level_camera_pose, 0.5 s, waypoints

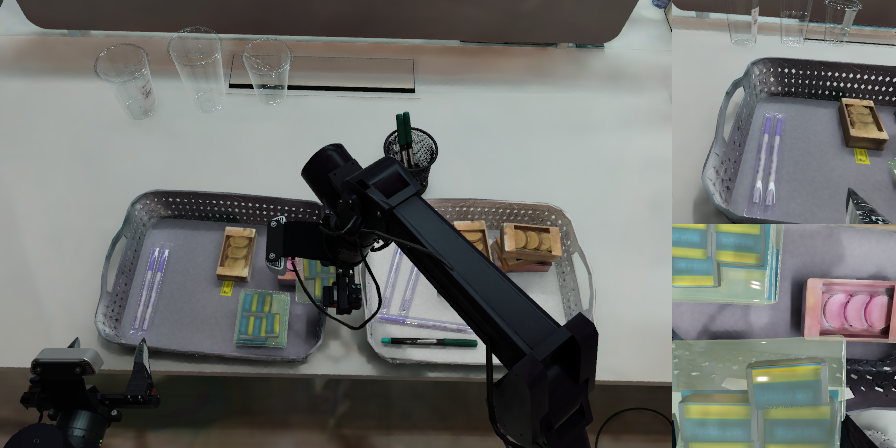R -5 752 341, -27 96 0, -1 -1 100, 76. L -292 750 232, 3 24 97, 100 -6 -2, 88. Camera 870, 1 87 49, 100 -1 0
R499688335473596500499499600076 L427687308503524597600494498088

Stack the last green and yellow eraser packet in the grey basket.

R475695327473596502506500600069
